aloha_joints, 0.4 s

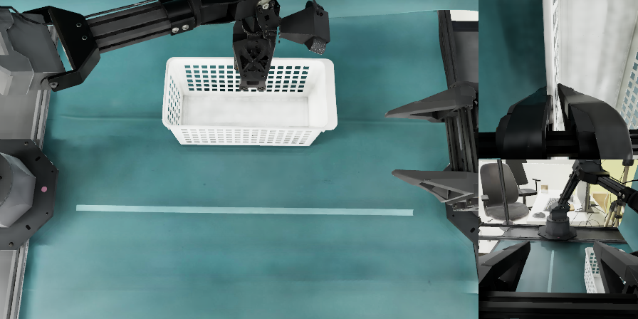R joints 0 -57 68 -3 -14 1, 4 -182 332, 0 100 6, 100 0 2, 67. L joints 26 38 -26 -3 81 27, 225 -3 97, -7 1 -100, -100 0 7, 2. Camera -160 10 818, 28 1 -96, 1 -100 -1
[0.456, 0.671, -0.462, -0.048, 1.411, 0.476, 0.03, 0.000, -1.003, 1.189, -0.045, -0.243, 0.022, 1.00]

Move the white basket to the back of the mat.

[0.462, 0.681, -0.437, -0.051, 1.383, 0.486, 0.39, 0.000, -1.003, 1.189, -0.045, -0.243, 0.022, 1.00]
